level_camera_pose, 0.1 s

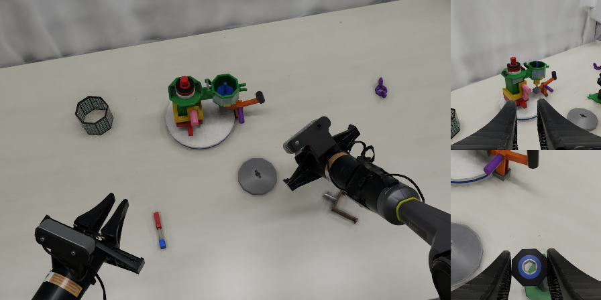R 154 885 416, -31 70 64, 77 -20 60, 27. L -169 739 246, 39 17 90, 92 0 -40, 17. Camera 986, 0 91 42, 100 0 0
R538721354469570564577480560027 L458685312539517590592500460017

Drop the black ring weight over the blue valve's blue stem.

R536714368479572566581475553000
